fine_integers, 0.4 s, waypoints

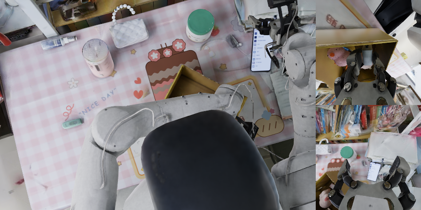R 456 -424 255, 82 -6 -57, -8 -100 -1, 120. L 187 -161 98, -18 6 -98, -68 72 17, 28. Camera 135 40 1337, 15 -6 -99, -34 -94 0
45646,-42410,25547,27515,-1215,14500,12020,18738,-16130,9823,11145,-27808,-1877,2771

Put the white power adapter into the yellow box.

45647,-42382,25543,27503,-1228,14498,12020,18273,-16455,4511,11107,-27772,-2028,0
